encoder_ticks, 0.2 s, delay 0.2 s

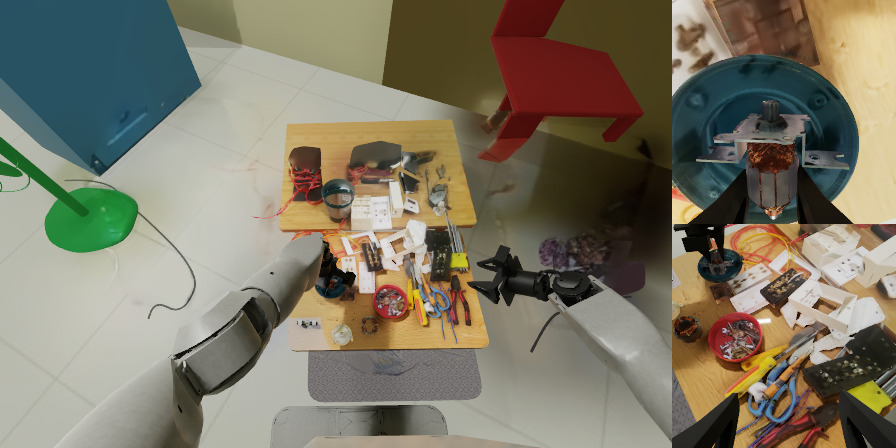R joints 9 -44 17 86 -15 -6 41, 470 -301 255, 44 63 -64, 82 -57 0, 61. L joints 33 8 -62 -28 -42 -6 49, 537 96 45, -5 -10 -99, -90 43 1, 28. Torso joints -414. Base. Camera 158 59 1059, 50 0 -86, -1 -100 -1
2152,1547,2243,3022,1882,1983,2510,61,2425,2144,1345,1728,1573,1976,2608,28,-414,0,0,2048

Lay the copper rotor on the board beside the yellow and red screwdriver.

2152,1547,2243,3022,1882,1983,2510,62,2426,2144,1345,1731,1573,1975,2608,19,-414,0,0,2048
